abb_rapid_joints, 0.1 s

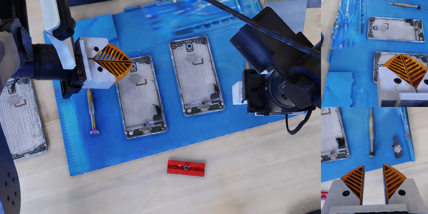R joints 27 72 50 -55 10 38, 229 -166 84, 27 -7 -96, -21 -98 1, 31. L joints -5 115 74 -42 59 81, 356 49 81, -3 -86 -51, -100 3 1, 0. Camera 28 71 771, 32 -9 -94, -27 -96 0
T_ROB_R: MoveAbsJ [26.7,72.2,49.9,-54.9,10.0,38.1], vmax, fine, tool0;
T_ROB_R: g_MoveTo 31.4;
T_ROB_L: MoveAbsJ [-5.5,115.2,74.0,-41.9,59.4,81.2], vmax, fine, tool0;
T_ROB_L: g_MoveTo 0.0;

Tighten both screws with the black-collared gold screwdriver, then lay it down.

Stop;
